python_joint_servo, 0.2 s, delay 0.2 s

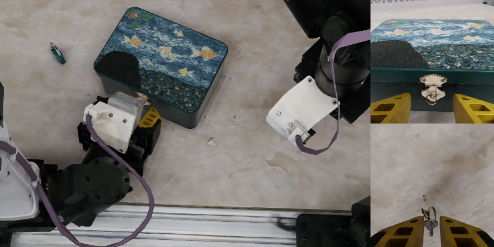R joints 30 70 49 -66 11 -105, 184 -240 103, 14 -15 -98, 71 70 -1, 12. L joints -83 110 15 66 -58 -24, 180 34 48, 90 -35 -25, -36 -93 -1, 36. Camera -104 -49 709, 37 1 -93, 4 -100 0
right.servo_j([0.520, 1.223, 0.848, -1.148, 0.198, -1.837])
right.gripper.move(0.012)
left.servo_j([-1.447, 1.914, 0.263, 1.156, -1.013, -0.419])
left.gripper.move(0.036)

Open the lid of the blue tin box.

right.gripper.move(0.000)
left.servo_j([-1.409, 1.959, 0.271, 1.228, -0.954, -0.360])
left.gripper.move(0.031)
